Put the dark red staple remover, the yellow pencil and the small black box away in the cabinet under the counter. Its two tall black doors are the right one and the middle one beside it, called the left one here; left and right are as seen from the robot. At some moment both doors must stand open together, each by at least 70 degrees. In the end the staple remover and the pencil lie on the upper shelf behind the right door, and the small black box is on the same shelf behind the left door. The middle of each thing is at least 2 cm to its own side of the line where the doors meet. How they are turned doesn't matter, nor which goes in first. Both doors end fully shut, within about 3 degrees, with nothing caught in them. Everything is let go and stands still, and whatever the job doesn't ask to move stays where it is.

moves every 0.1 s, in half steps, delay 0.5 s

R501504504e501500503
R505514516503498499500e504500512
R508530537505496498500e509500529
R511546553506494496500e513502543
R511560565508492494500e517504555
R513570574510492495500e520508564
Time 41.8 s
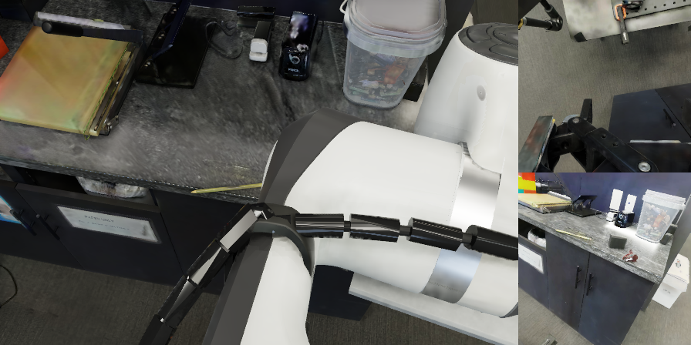C556 R542637297503599486407508537088e491547200

R512582580510490495500e524512572
R508594587513488494500e525518581
R504604592515488494500e528524586
R497612588516488495500e528532586
R492616584516486497500e527538588
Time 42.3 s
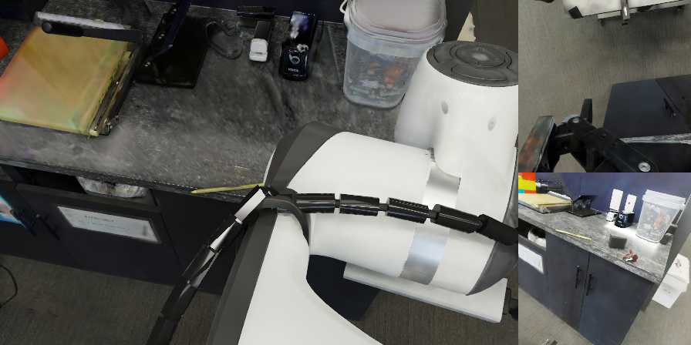C556 R545652312508599493406510532088e495548212

R483620581518486498500e527546588
R475622574520486498500e525552587
R468622563520486498500e524558582
R463620551519488500500e524564578
R460614543518490502500e522568571
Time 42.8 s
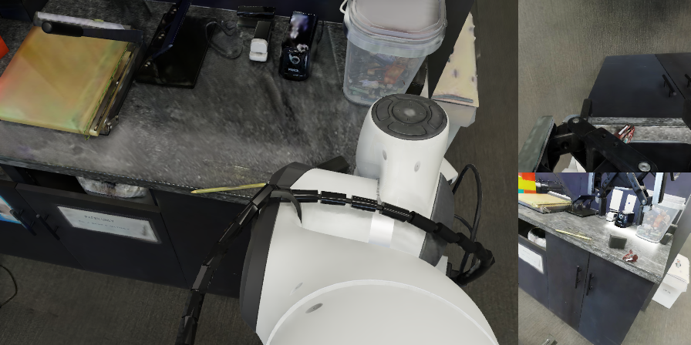C556 R544681335512599508403510521088e502557233

R459606534520490503500e520570566
R456598523520490505500e516570558
R455590514518492504500e515568549
R456578506516494503500e511564542
R461564503514496503500e510558533
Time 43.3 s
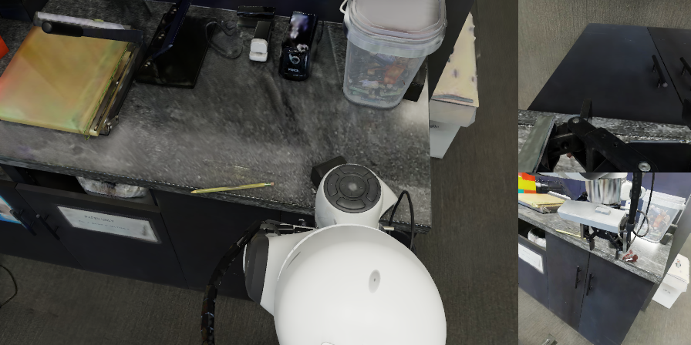C556 R534714348509596526401506511088e507572254

R468552500511498504500e508550526
R473540499509498503500e506540519
R479528499508498503500e506530515
R490514499e504518508
R497502503e501506503
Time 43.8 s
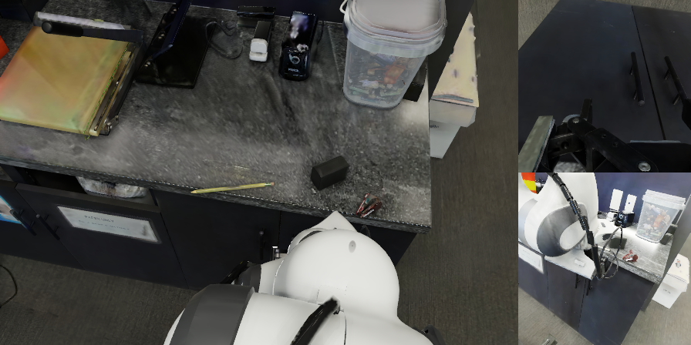C556 R523734350504592539400502506088e510587265

R501496504
hold
hold
hold
R502510520504500499460
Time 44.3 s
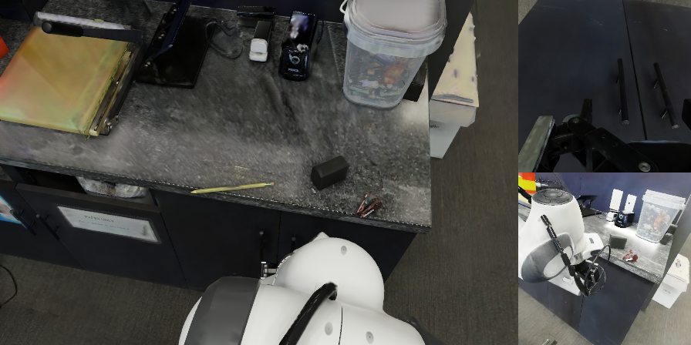C556 R519741349502590543400500505088e511595269

R502522537506500500460
R504538556509500499460
R502540562511500499470
R501532558511500499480
R502520532506500500490
R502514526
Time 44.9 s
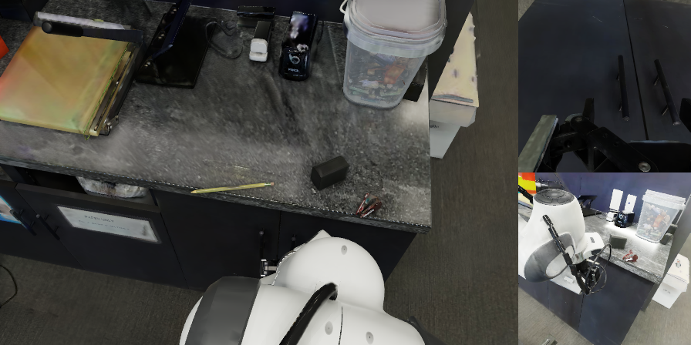C556 R519742353502589545400500505075e512598270

R501512528504500499500
R501516528506500500500
R499518521
R499512516504500499500
R500506519
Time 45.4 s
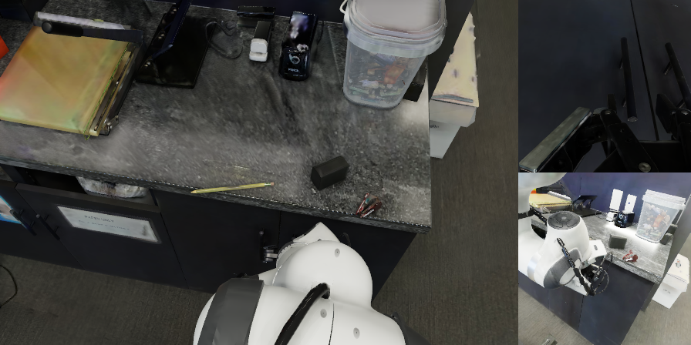C556 R520749364503586550400500505044e512610274

R499510516504500499500
R499512515
R501510515504500499500
R501506515
R499504510502498501460
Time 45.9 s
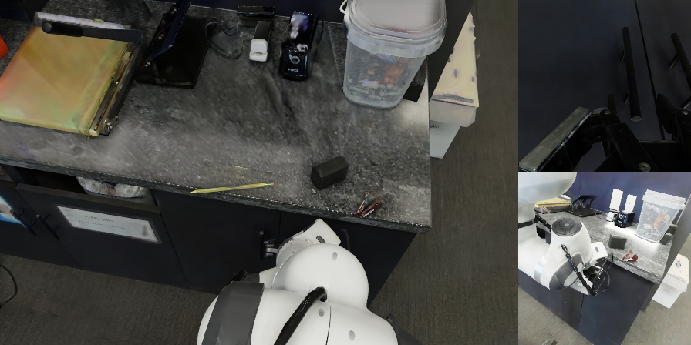C556 R520752369503585553400500505045e512615275

R497504503502498501460
R500502500502500501460
R502502501502500501468
R497502501500500500478
R502502501500500500488
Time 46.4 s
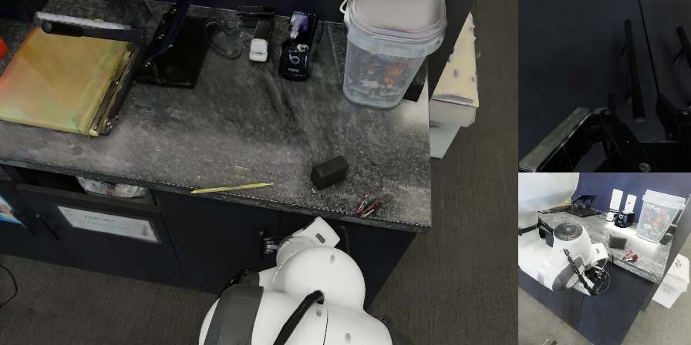C556 R520754372503583555400500505037e512618276

R502502501500500500488
R501502485494498500487
R500502470485496499490
R500502445473492499490
R501502430468490502490
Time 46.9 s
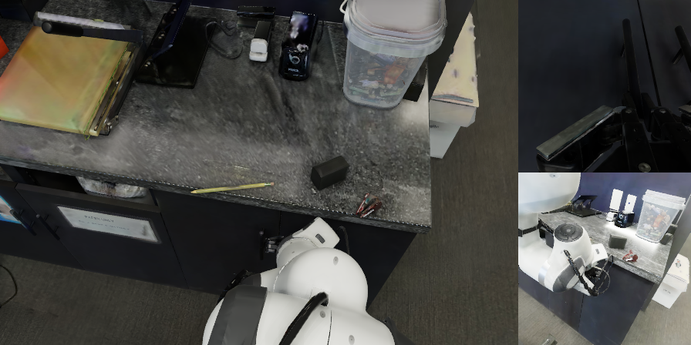C556 R520754372502583556400500504013e513617275

R508502422472488501490
R512500424478488501490
R513500426483488500490
R518500428485488499490
R524500430492488499490
R527500429496490499490
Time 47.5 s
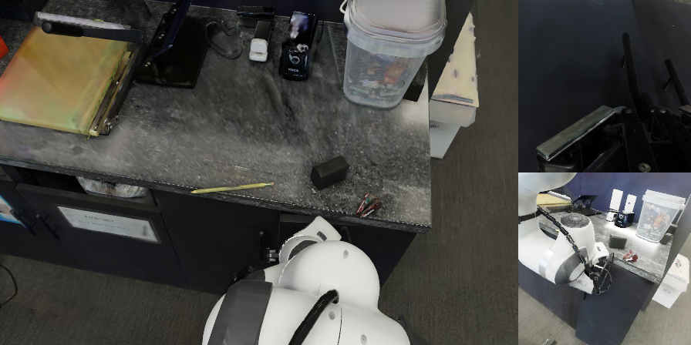C556 R520755359499593537400500496013e515609273

R532500431498490499490
R535500434498488499490
R537500436498488499490
R532500450500492500490
R525500464500496500490
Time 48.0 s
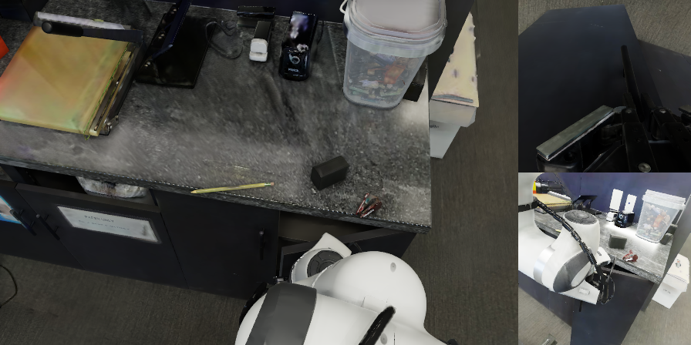C556 R524755341496596527401500485013e523601267

R513500486500498500523
R505500498500500500523
R502500501500500500522
R499500502500500500512
R499476497498502499500
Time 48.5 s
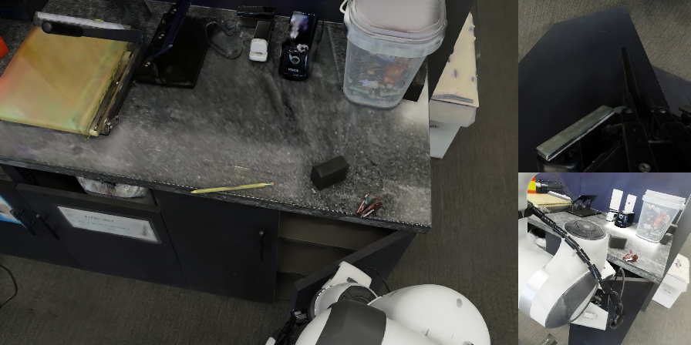C556 R532755327493596526403500475013e531598261

R499452496496502499500
R497414490492506499500
R496396488490508499500
R494388492490510499500
R493392496492512499500
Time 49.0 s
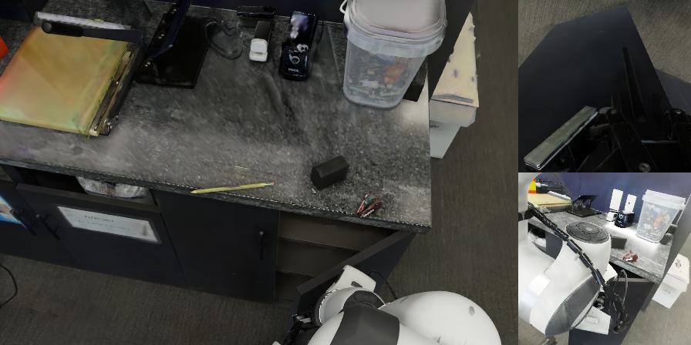C556 R533754327494596526403500476034e531594258

R482418515494512500465
R478440528496512501465
R467474548497512501469
R465492558499512502479
R468500561500512500489
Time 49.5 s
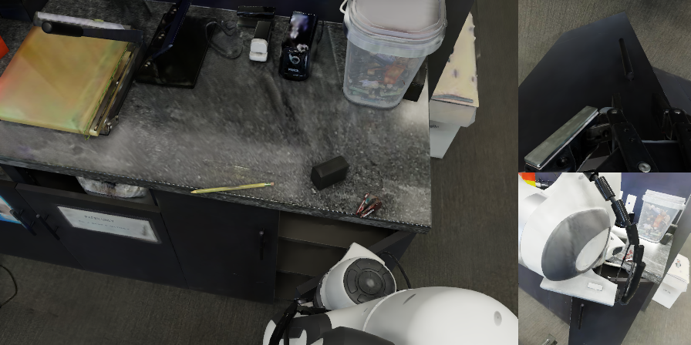C556 R532725326498598519401501484033e524577250

R472516556500514500500
R476526551498514499500
R485548531498512499500
R497562516500514500500
R508554494503512499500
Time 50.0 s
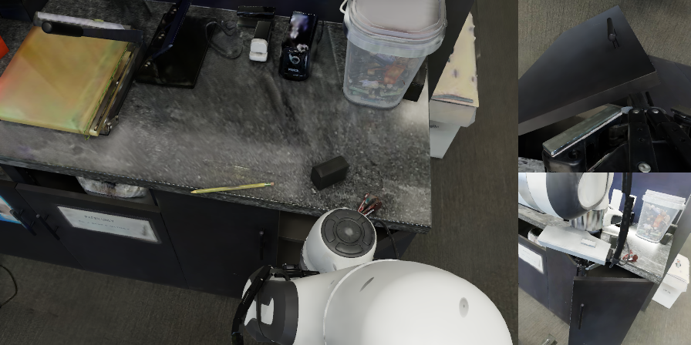C556 R524719338498598518400499494000e517572250

R511538487503508499500
R515514480
R517502476500504500500
R523500470
R528498467500504500500
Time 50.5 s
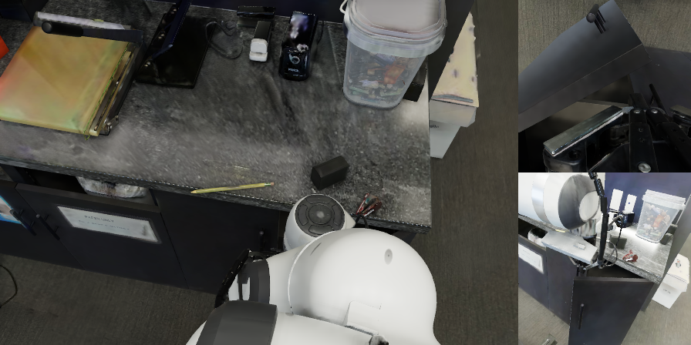C556 R521731344501599517400500506000e513579259

R545498463500508500500
R554498459500510500500
R555500456500508500500
R557500458501508498500
R559498465503508499500
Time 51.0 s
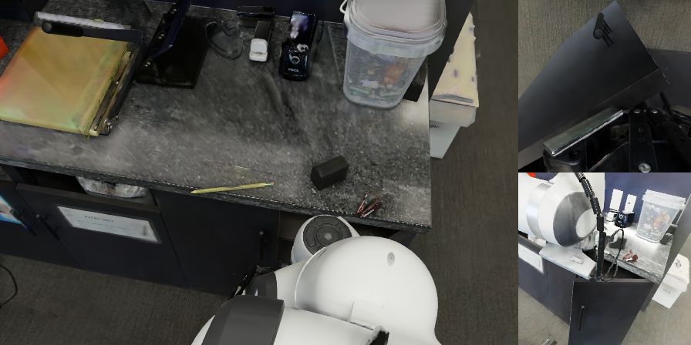C556 R528733336502599517401500512000e516580259

R558498467502508501500
R561498470500508500500
R559498476500506500500
R548498485500504500500
R536500489499504502500
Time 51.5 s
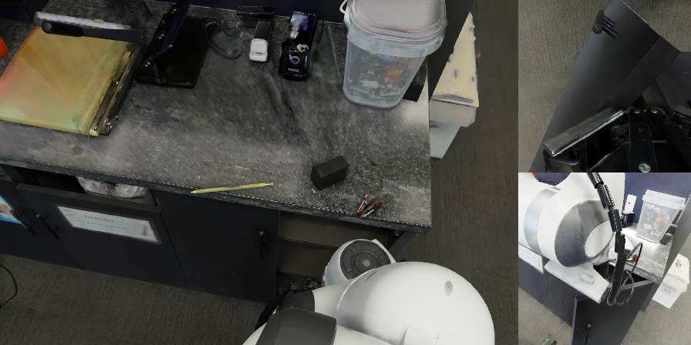C556 R543733326504599517402500520000e522579254

R519502494
R516502497500502500500
R516502497
R520502496502502501500
R520502496
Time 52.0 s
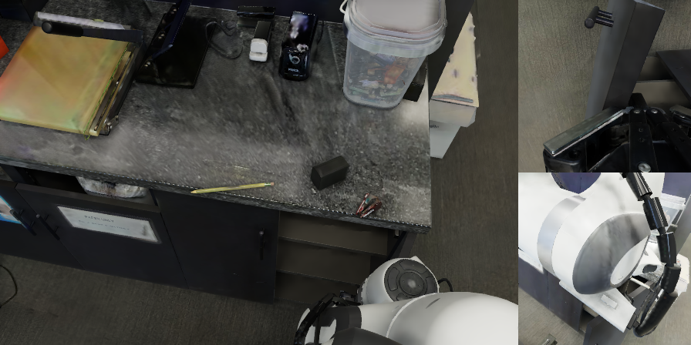C556 R556733320504599516403500525000e528579250

R516502497500502500500
R513500498
R511500499
R513502498500502500500
R511502498
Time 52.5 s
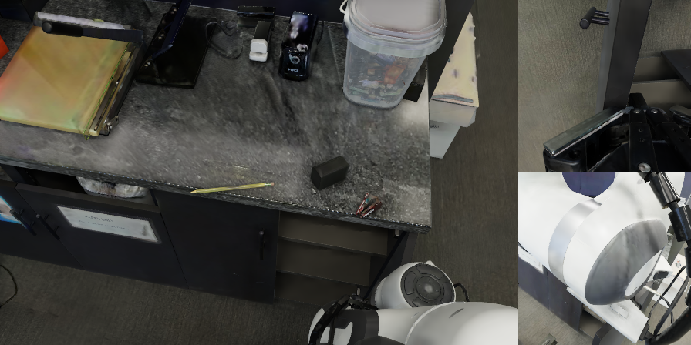C556 R560733319504599517404500527000e530579248

R504502499
hold
hold
hold
hold
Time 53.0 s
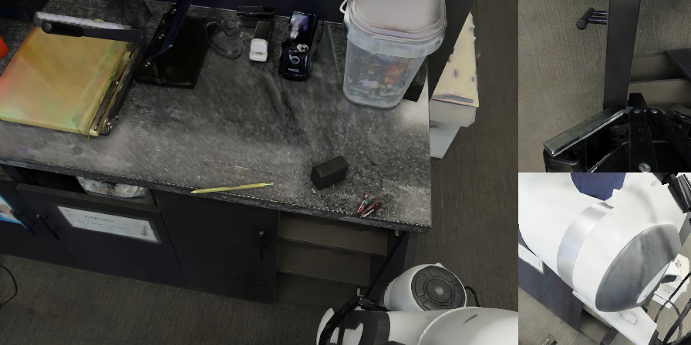C556 R563733318505599516404500528000e532580248

R479504512502500501540
R459506522503500499540
R439508530504502499540
R437506529504502499533
R442506528504502499523
R444508527503502497514
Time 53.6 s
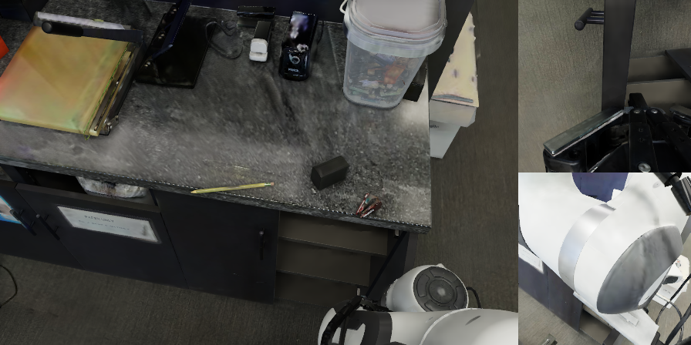C556 R562733319505599516404500528003e530580249

R439508530503500497505
R439508530
R443506529504502499500
R447508530505502498500
R443510531505502498500
